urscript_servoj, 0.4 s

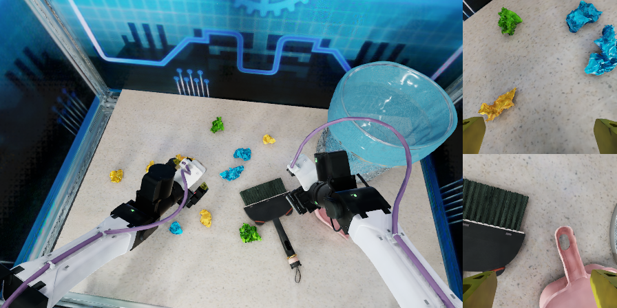R joints 18 105 80 -39 1 -26, 421 -173 109, 42 13 -90, 65 -74 19, 68. L joints -20 99 50 11 -1 20, 430 153 87, 74 -25 -62, -51 -81 -28, 79. Camera 174 -8 763, 45 7 -89, 13 -99 -1
servoj([0.3067, 1.8371, 1.3954, -0.6751, 0.0106, -0.4571]) # right
rq_move(68) # right
servoj([-0.3485, 1.7288, 0.8713, 0.1917, -0.0217, 0.3471]) # left
rq_move(38) # left

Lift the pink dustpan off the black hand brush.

servoj([0.3708, 2.1091, 1.8472, -1.1635, 0.1092, -0.6048]) # right
rq_move(88) # right
servoj([-0.4364, 1.8580, 1.1407, -0.0716, -0.0720, 0.5376]) # left
rq_move(52) # left
